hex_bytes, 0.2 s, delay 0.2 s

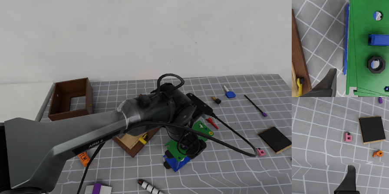R 369 370 142, 15 84 52, 94 -28 19, 60. L 92 447 224, 22 96 15, 58 -1 -82, 86. Camera 597, -2 75 66, 100 3 0

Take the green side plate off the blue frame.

8018007F37FF8147FA656800800800800800800205
